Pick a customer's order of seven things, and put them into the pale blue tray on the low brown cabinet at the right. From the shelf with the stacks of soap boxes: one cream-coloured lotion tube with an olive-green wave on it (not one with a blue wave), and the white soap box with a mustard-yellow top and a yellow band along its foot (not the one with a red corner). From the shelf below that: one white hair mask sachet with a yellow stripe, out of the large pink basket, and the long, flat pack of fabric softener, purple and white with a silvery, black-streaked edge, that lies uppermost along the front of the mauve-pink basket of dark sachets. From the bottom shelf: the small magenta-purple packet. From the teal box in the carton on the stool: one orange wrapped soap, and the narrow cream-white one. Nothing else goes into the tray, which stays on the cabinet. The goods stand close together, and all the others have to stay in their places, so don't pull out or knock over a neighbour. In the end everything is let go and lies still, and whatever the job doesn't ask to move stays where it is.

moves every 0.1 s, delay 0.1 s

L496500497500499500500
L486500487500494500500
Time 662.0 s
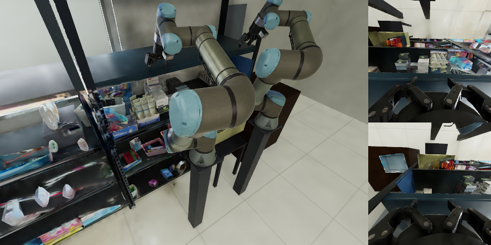C539 R603594572474588539416499445088 L463598483476589538416501445088

L472500473500488500500
L459500457500482500500
L451500442500478500500
L448500428500474500500
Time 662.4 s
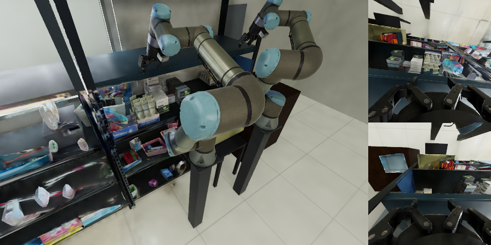C539 R603594572474588539416499445088 L453598473470589534426501433088

L451500416500471500500
L456500407500469500500
L465500402500469500500
L474500401500469500500
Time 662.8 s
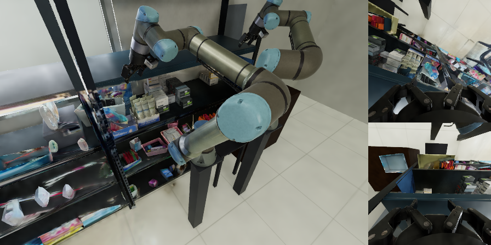C539 R603594572474588539416499445088 L436598442460589521455501411088

L485500406500471500500
L493500414500474500500
L500499427500478500500
L503499444500484500500
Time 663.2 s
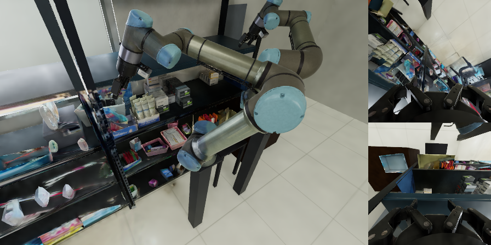C539 R603594572474588539416499445088 L430598409455589506489501401088

L503499465500490500500
L502500485500496500500
L500499497
hold
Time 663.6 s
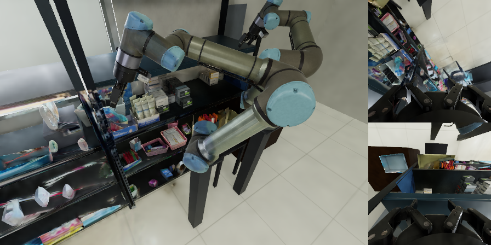C539 R603594572474588539416499445088 L431598397455589500501501400088

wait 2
R498506497499500499500
R494521488495502496500
R490541475491503492500
R488557463489505488500
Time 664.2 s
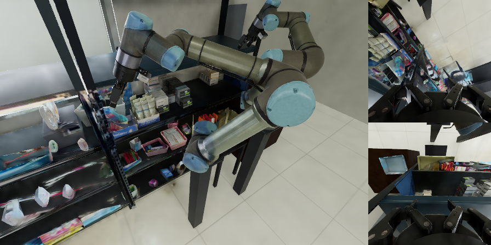C539 R602598570477590536416500446088 L431598397455589500501501400088

R490566456490506485500
R494566454493507482500
R499560455497506481500
R502550461501505482500
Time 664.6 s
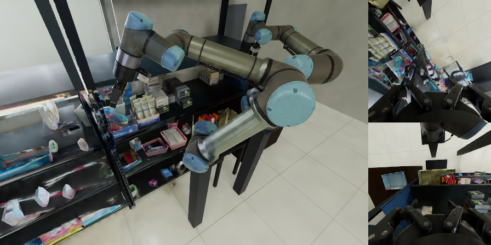C539 R599621554497596527413511452088 L431598397455589500501501400088

R504537470503503486500
R503522482503502491500
R502509493502501496500
R500502498
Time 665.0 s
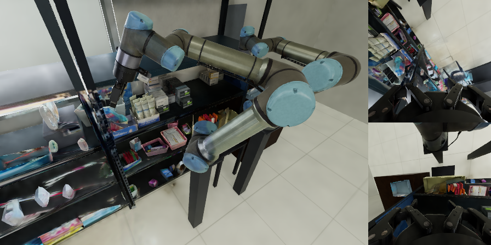C539 R600634544514595529414526456088 L431598397455589500501501400088

hold
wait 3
R498502502
R490509505499501501500
R478520510499502502500
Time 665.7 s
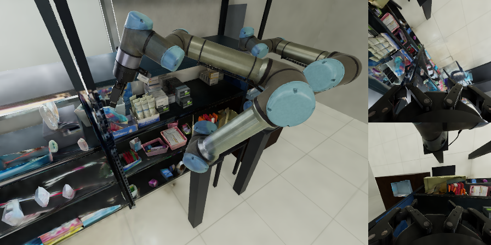C539 R599634544515594530414527457088 L431598397455589500501501400088

R466532512499503503500
R455544512499504503500
R447556507499505503500
R441567499498506503500
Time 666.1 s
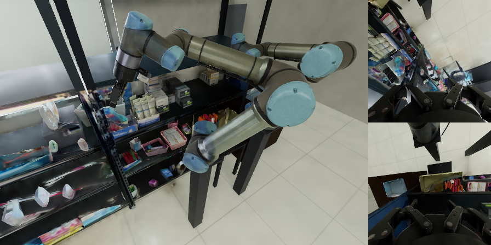C539 R587646548512595528411523460088 L431598397455589500501501400088

R439577488499506504500
R440584476498506504500
R444590463499507503500
R452591453498507502500
